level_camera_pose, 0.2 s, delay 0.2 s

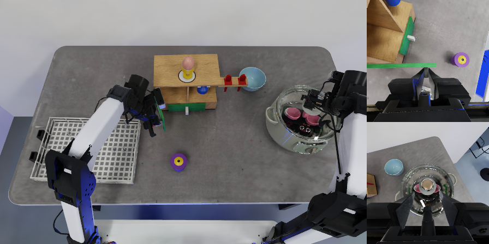R 456 676 415, 19 83 53, 94 0 -34, 63. L -88 787 406, 40 91 12, 30 -1 -95, 10. Camera 915, 1 89 46, 100 -1 0
R614669354519583553594500466063 L478697352540591512530499405010

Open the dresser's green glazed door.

R614669354519583553594501466064 L462697354532595492474501403000
